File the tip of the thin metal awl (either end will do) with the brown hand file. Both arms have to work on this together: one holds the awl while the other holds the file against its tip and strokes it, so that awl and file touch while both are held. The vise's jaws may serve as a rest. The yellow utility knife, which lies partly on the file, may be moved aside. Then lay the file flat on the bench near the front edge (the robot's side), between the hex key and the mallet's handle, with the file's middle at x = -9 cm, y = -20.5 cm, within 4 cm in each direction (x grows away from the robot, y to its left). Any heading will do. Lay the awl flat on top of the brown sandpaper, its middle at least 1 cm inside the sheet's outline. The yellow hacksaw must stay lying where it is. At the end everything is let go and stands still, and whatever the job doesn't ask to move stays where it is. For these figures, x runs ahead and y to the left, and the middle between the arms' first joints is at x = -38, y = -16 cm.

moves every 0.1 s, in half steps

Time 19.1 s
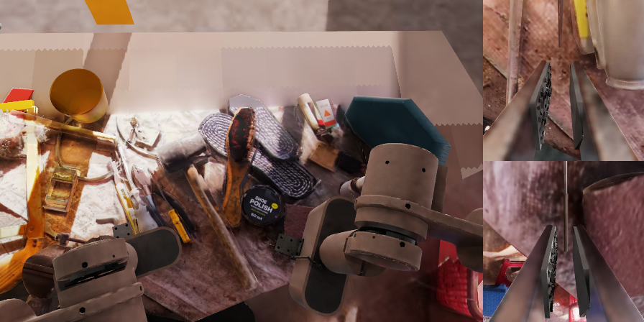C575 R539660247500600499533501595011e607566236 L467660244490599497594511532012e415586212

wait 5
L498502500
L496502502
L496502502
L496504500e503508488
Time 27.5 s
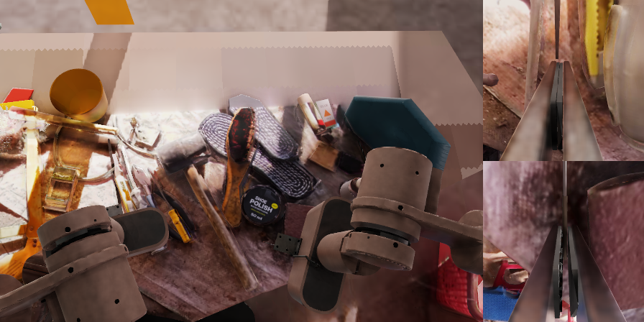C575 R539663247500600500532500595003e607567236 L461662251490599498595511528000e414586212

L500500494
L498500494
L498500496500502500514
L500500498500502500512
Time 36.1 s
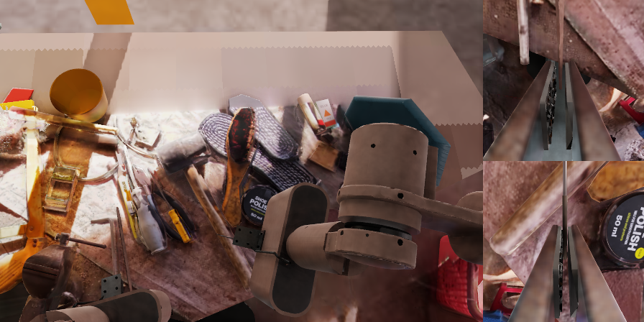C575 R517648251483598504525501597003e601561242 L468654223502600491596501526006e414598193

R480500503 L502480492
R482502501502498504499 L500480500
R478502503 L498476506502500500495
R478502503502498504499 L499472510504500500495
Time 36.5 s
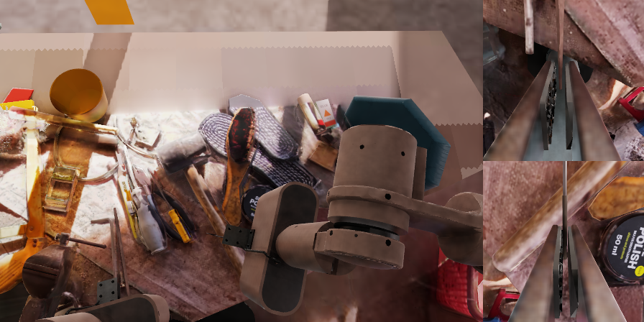C575 R513649252480598505524500597003e599562242 L468650223502600492596501526006e415597193

R480500503 L500474508
R478502505500498504499 L500480506502512500495
R472502505502498506499 L498486506502522500495
R472502505502498506499 L498488506502524500495
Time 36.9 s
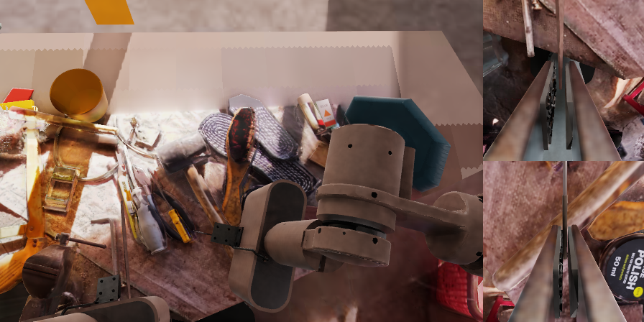C575 R508649253476597506522500597003e597563242 L468646224501600493599500516006e415595196

R482502501 L500492504502514500495
R494500500 L498490506502520500495
L496484508502534498495
L493482510502538498495
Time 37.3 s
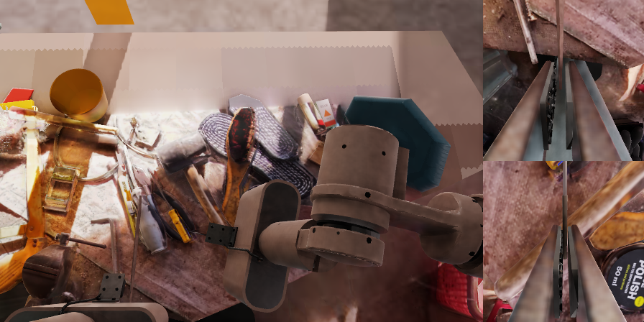C575 R506649253475597505522500598003e596564242 L468644225501600494600499495006e414594200

L493486512504536500495
L493488516504536500495
L491488516502538500495
L489488515502538500495e493494514
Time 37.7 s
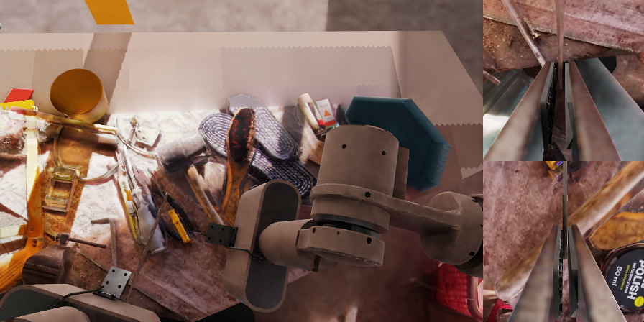C575 R506649253475597505522500598003e596564242 L466641228499600496594499466006e411592206

L491490516504536498495e496498506
L495496510502518498495
L495498510500518500495
L493498512502526500495
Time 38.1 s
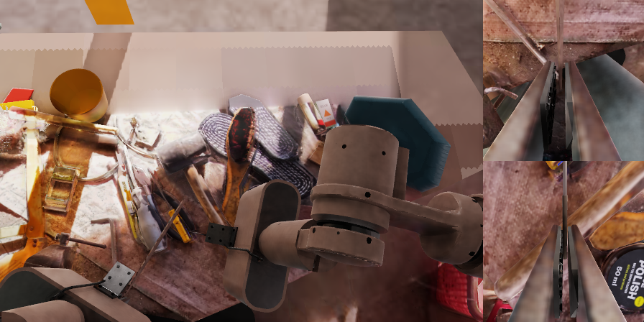C575 R506649253475597505522500598003e596564242 L465640230500600497586499449006e410591207

L493498512502522500495e498500502
L493500510502522500495e500502496
L497500510502520500495
L498502508500520500495
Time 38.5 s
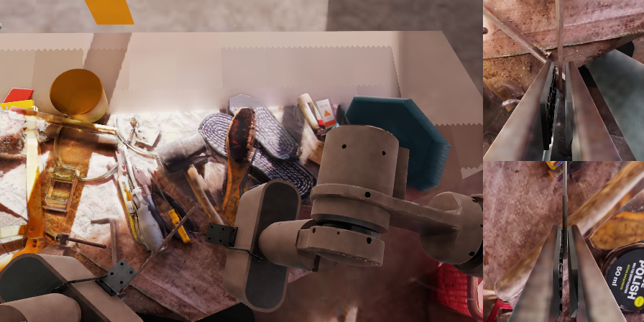C575 R506649253475597505522500598003e596564242 L464640233500600499576499435006e409591208

L496502508500516500495
L498502508502514500495e500504492
L500504506502516498495e505508486
L500506502500512498495
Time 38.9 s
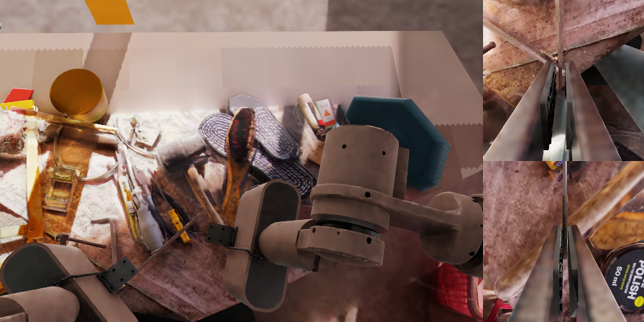C575 R506649253475597505522500598003e596564242 L463641234500600500567500426006e408591209

L500504502500512500495
L500504502502512500495
Re502490504 L500504502502510500495
Re502490504 L500504502e511506485
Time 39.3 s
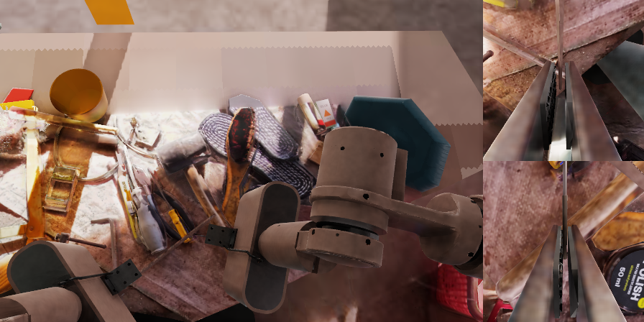C575 R506649252475597505522500598003e596563242 L464642235500600501561501421005e407591209

L500504502e515508479
L500504498
L500504498
L500504498
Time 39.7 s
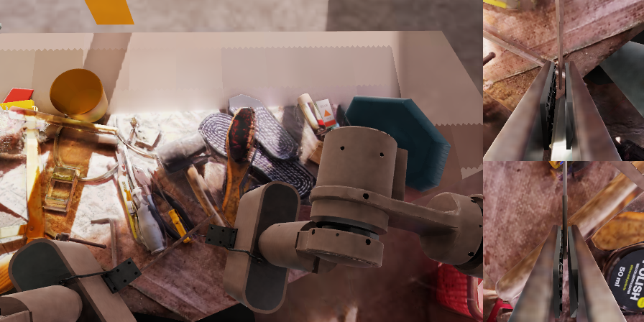C575 R506649252475597505522500598003e596563242 L464643235500600501561501421005e408592206

L500504500
L500504500
L500504498e511506485
L500504498e513506483
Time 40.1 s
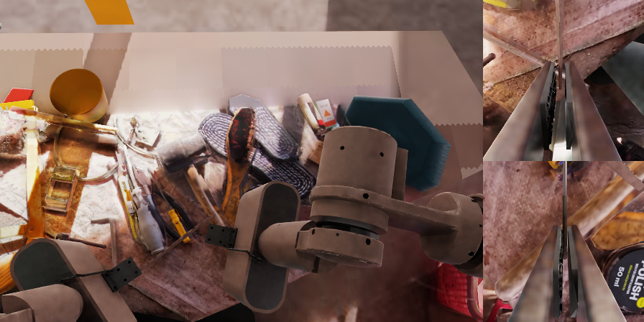C575 R506649253475597505522500598003e596563242 L463644235500600501561501421005e409593205

L502502498
hold
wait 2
L510500507
L519500515
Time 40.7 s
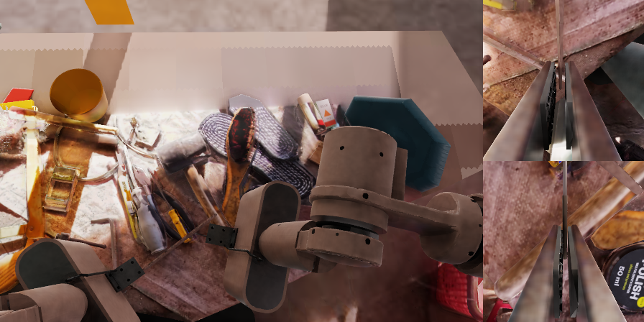C575 R506650253475597505522500598003e596563242 L465645236499600501561501421005e410593204

L523500515
L523498517
L523498517
L523498519
